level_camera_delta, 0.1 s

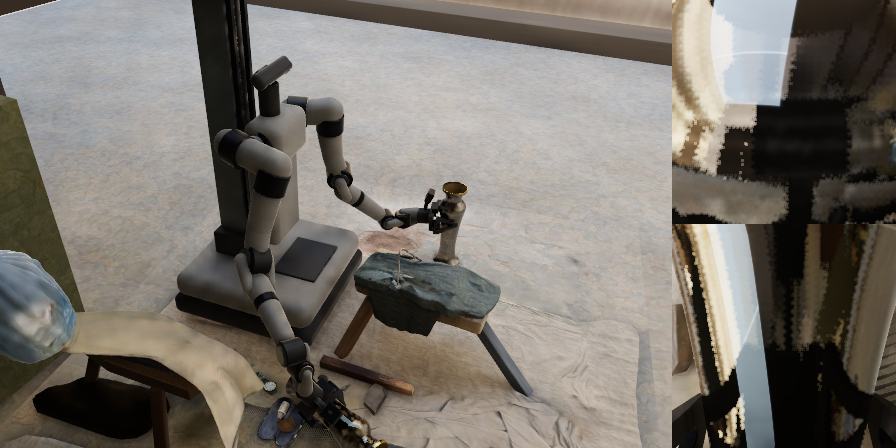R -7 1319 1022, 54 84 6, -66 47 -58, 73. L 432 1187 1776, 96 -11 -27, -27 2 -96, 89. Base. Camera 1372, 0 56 83, 100 0 0

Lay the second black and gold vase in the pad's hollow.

R491495512503500504460 L481491501501502497501 B500500500
